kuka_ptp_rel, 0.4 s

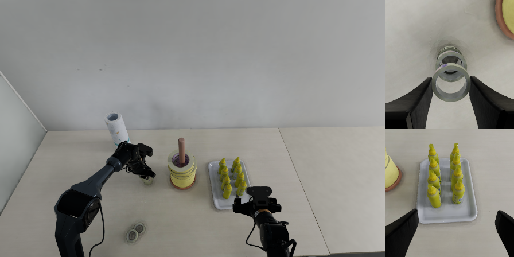R joints -3 38 -27 3 36 -4, 217 -303 204, 76 -5 -65, -4 -100 3, 99. L joints -21 114 -89 -2 63 9, 391 141 99, 11 -7 -99, -50 -87 0, 45. Camera -92 -54 963, 66 -4 -75, -4 -100 2

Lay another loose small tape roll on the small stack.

R: GRIP(99.7)
L: PTP_REL {A1 0.02, A2 1.47, A3 0.86, A4 0.02, A5 -2.59, A6 -0.32}
L: GRIP(0.0)
